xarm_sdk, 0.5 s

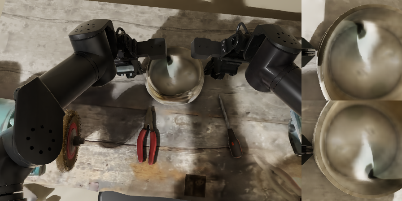R 579 -170 24, 4 30 -95, 100 -3 3, 0. L 585 54 23, 3 -29 -96, -100 2 -4, 0. Camera 232 20 883, 29 -1 -96, -2 -100 0
right.set_servo_cartesian([579.4, -170.3, 24.3, 178.1, -17.3, 89.1])
right.set_gripper_position(0)
left.set_servo_cartesian([585.2, 54.4, 22.9, -177.8, -16.5, -92.0])
left.set_gripper_position(0)

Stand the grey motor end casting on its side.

right.set_servo_cartesian([579.1, -158.6, 23.0, 178.0, -17.3, 88.9])
left.set_servo_cartesian([582.2, 42.1, 22.0, -178.0, -17.0, -91.8])
